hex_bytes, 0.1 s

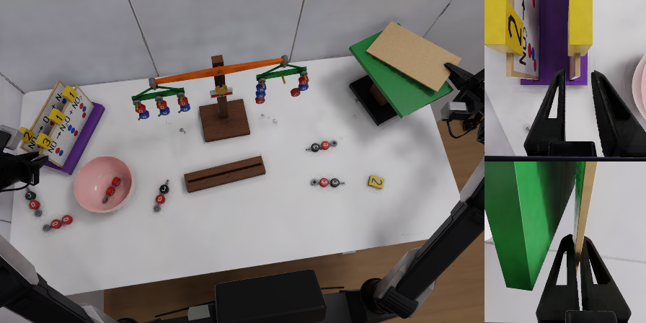R 514 767 504, -55 12 82, -8 -99 9, 5. L -493 817 287, 20 75 63, 95 1 -31, 25. Camera 944, 0 95 32, 100 0 0

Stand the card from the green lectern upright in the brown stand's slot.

800800800800800800FFF800800800800800800BCF
